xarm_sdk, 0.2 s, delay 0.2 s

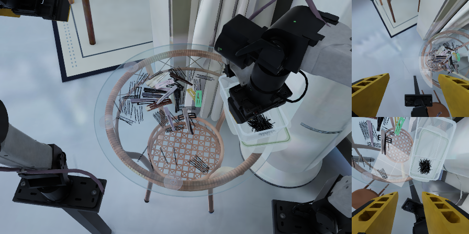R 172 -119 183, 20 -2 -98, 53 -84 12, 43. L 273 349 311, 46 -2 -89, -3 -100 1, 94. Camera -199 1 695, 54 7 -84, 12 -99 0
right.set_servo_cartesian([172.4, -118.8, 183.0, 172.8, -8.9, 33.2])
right.set_gripper_position(386)
left.set_servo_cartesian([272.7, 348.8, 310.6, 179.3, -27.6, -1.4])
left.set_gripper_position(850)

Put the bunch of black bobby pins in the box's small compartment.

right.set_servo_cartesian([141.9, -79.6, 146.2, 174.9, -4.5, 39.6])
right.set_gripper_position(382)
